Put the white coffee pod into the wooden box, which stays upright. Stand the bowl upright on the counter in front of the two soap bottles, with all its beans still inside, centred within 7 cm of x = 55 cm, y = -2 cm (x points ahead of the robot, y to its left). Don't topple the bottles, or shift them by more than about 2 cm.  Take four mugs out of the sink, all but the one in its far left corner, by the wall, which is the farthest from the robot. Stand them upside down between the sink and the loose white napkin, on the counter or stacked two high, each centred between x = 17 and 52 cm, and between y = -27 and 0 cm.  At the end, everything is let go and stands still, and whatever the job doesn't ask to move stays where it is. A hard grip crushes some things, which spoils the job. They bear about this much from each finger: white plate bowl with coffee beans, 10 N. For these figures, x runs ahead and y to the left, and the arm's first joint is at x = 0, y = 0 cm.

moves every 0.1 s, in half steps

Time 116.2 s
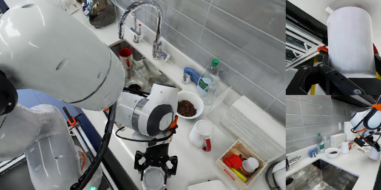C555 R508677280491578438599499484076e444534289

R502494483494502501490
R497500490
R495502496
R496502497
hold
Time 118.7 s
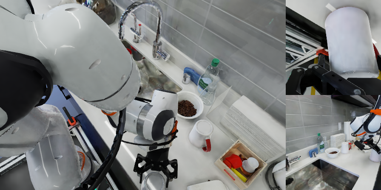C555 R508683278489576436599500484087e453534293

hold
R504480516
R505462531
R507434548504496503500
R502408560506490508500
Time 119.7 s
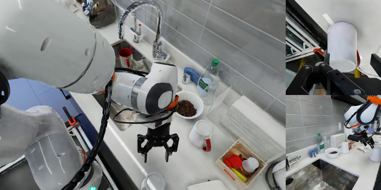C555 R509671299495583445599513509067e440534287

R403508649532426539479
R399516656533424537480
R397522655532424535490
R396524653529426530487
R395528651528428528495
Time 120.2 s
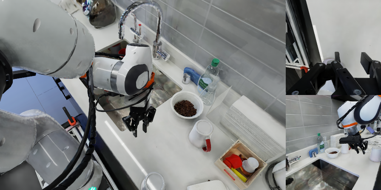C555 R495674328501591460580523555039e438534286

R395530647525428525494
R394534645522428524500
R395538644520430521500
R396540646519432519500
R400538648518432517500
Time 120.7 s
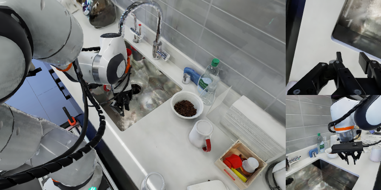C555 R478680356507597476547518587035e440534293

R402538652517432518500
R402540652516434517500
R403540654515434515500
R403542654514436513500
R403540654514438513500
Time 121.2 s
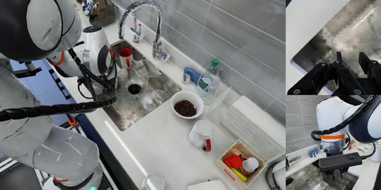C555 R462686383508599492507508599035e444536310

R404540655513440511500
R406538656512442510500
R409536657510444506500
R411534661509446504500
R414532661508450502500
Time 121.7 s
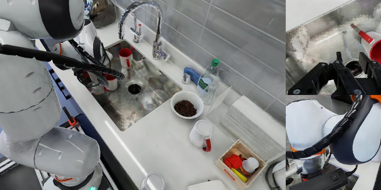C555 R446691411505600503475498597035e446543329

R416528662509454500500
R421530658508458498500
R422530652507460496500
R432536631508460494500
R443540614507460492500
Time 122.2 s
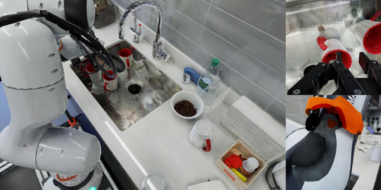C555 R432696438504599512453491588035e446554345

R463544579504462491500
R478544552504466491500
R489530531503476494500
R493514517503484494500
R494500510502488495500
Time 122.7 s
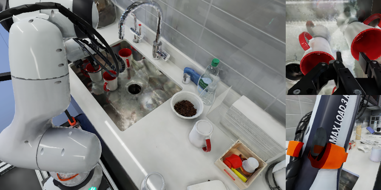C555 R429704445504599515441490580035e445562352

R493492508502490495500
R492490506500492496500
R493490504501492497500
R494492501501494497500
R497494499
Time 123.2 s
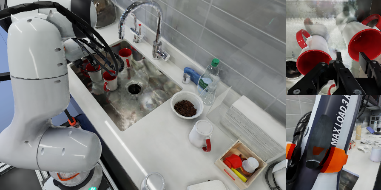C555 R428703446505599516438491578035e444562353

R499494498
R501494497
R503494496
R503494496
R502496495
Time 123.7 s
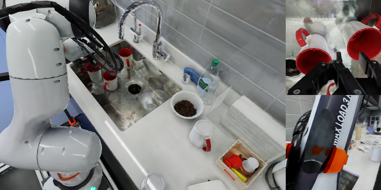C555 R429702447506598516437491577035e444562352

R499498494
R498500492
R498502492
R500502491
R497522499496502500500
R495542507
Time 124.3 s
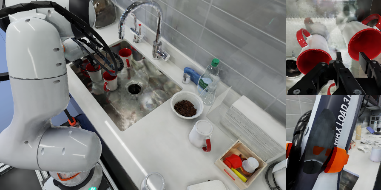C555 R429703446505599516438491578035e443562353

R494568514
R493590524496500497500
R493600533
R495600541
R497588540
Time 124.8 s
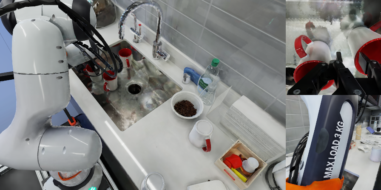C555 R428714446506599512437494578035e442568358

R498574539
R500500500500500500500
hold
R498498496
R500500496
R500500496
R498500496
R497488499
R495476503
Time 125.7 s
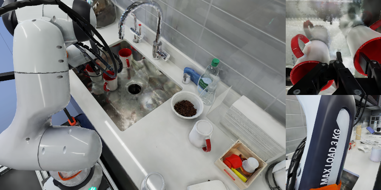C555 R429715447506599513437494578035e441570359

R492470506500502500500
R489468508
R490478503
R491488500
R495496498
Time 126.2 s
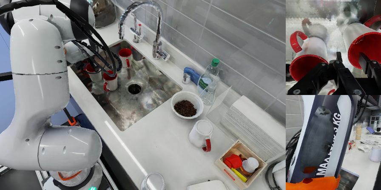C555 R428710448507599514438493578035e441567357

R495502496
R495502496
R496502497
R495500498
R496500500
hold
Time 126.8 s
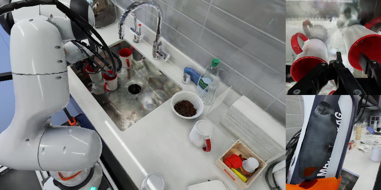C555 R427711447507599513438494578035e441567357

hold
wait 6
R502506508498506508500
R505510513494512514500
R505526518492516518500
R506544524489514522500
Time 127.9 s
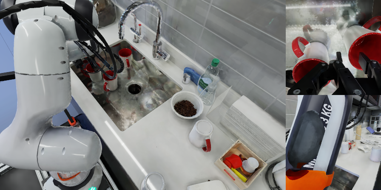C555 R428710447502600509444493583035e444568358

R501564520493508517500
R496578518495504512500
R493576513498500505500
R489566513
R491552516
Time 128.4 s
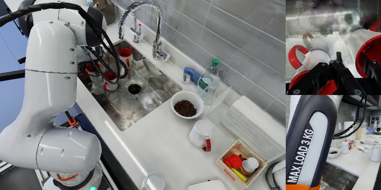C555 R428720447497600504448495585035e447575362

R492540520505496502500
R493532522505496502500
R495528521505496502500
R495524521505496502465
R496520518505496502465
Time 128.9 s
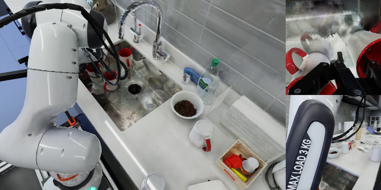C555 R428723448496600504448494585026e448577363

R496518518507496501469
R497518515504496500480
R496518514504496500490
R498518513504496500492
R497518511504496500492
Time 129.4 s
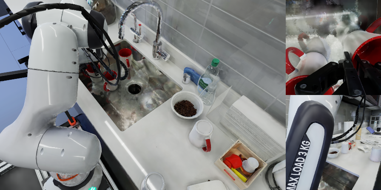C555 R427723449496600506447493585009e447578363

R499518507503498501492
R502518504
R503518501
R502518499
R502518499
R504492495499500498492
R509466491496500497492
R515418481495500496492
R521370471492500493492
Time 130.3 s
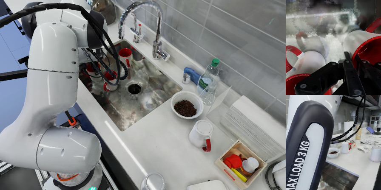C555 R427721450496600506446492584008e447576362

R527318449489500492492
R529280426486500491492
R530270391487498493492
R531276363490498494492
R547300332486498491492
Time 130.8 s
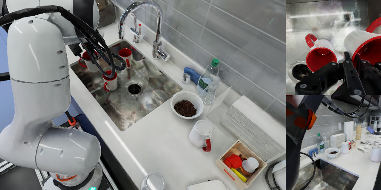C555 R430690444499600502445498584008e446557347

R561322311482498487492
R585354298472498481492
R604376295467498477492
R621402297461496473492
R632418301457496471492
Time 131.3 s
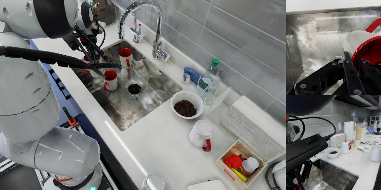C555 R444668415509598484444518581008e444541324

R645432308454496468492
R652440313452494465492
R656448317451494463492
R656452320448494462492
R657454322448494462492
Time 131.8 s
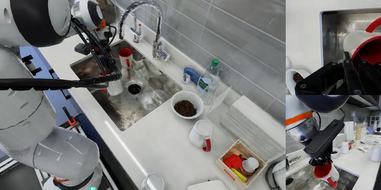C555 R469662386527586456448551568008e444538316

R655456323448492462492
R655458323451492463492
R652462322452492465492
R649468321453494466492
R647472320455494467492
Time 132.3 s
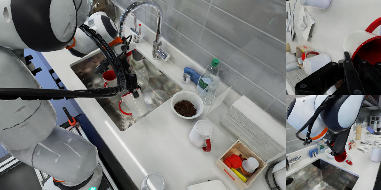C555 R495661358543563435457577547008e448538316

R642484320459496470492
R637496323463496472492
R622510333466498475492
R611522346471498475492
R592534370473498476492
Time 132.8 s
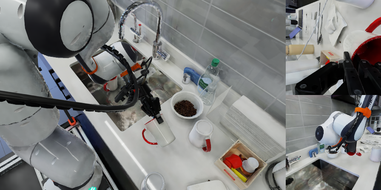C555 R518666330550542424465590527008e455540319

R580540387471496475492
R558538417471496475492
R542536443470496473492
R528522467472496474492
R524508485475496475492
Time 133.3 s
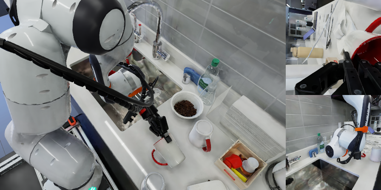C555 R525677316554526420472595512008e466548330

R523490497482496480492
R521476500488496482492
R521466500493496483492
R519460497496496484492
R518458495496496484492
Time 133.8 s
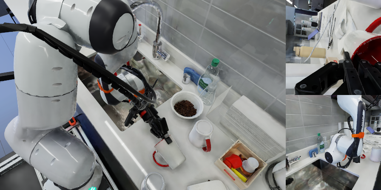C555 R526680317554521419475596508008e469553336

R515458494496496484492
R512464493496498488492
R507474496499498494492
R502484499
R499490498
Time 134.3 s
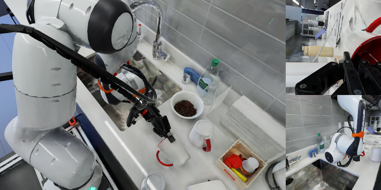C555 R528675317556516419481598506008e468553336

R495496496
R494500494
R494502494
R496502497
hold
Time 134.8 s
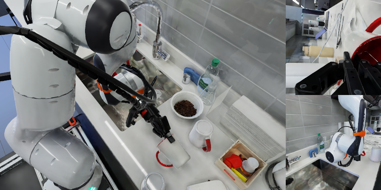C555 R528675316557516419481598505008e468552335

R499504503
R500504504
R499504503
R501504502
R501504502
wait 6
R503512501
R503524501
R504532503
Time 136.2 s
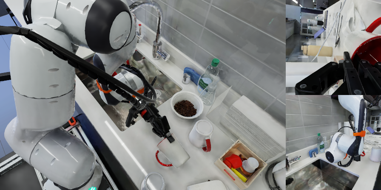C555 R528676316557517420480598506008e468552335

R504540503
R505538502
R505536502
R505528502498502496525
R505520502498502496525
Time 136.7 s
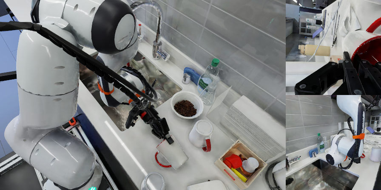C555 R527680317557517420479598506015e469555337

R505516502498502496524
R504512500498502496513
R504512500
R504512500
R504512498
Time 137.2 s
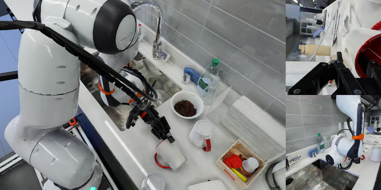C555 R528680317557516420480598506033e470556338

R504512498
R502508499
R502504499
hold
hold
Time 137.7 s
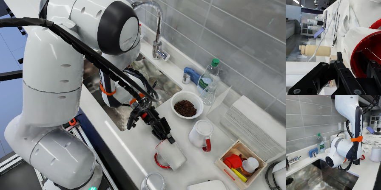C555 R528682317557515419481598505033e471558340

R485488519
R471480538
R455460556512502501500
R441442568520504503500
R446434556539514504506
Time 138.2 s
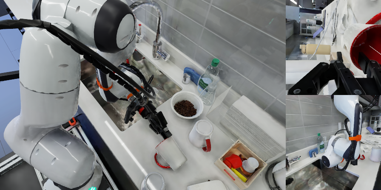C555 R524679324557518420482598510034e468555338

R459430538553520506506
R472446515566530510514
R480464497575536512510
R483478484578540515517
R483484482581542516510
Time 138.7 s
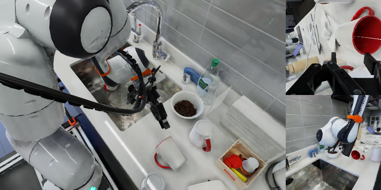C555 R523672329540550423488586550055e460542320

R483490484581542516516
R482490487581542516509
R484494486579544517515
R489496483577544518508
R495500478574548520512
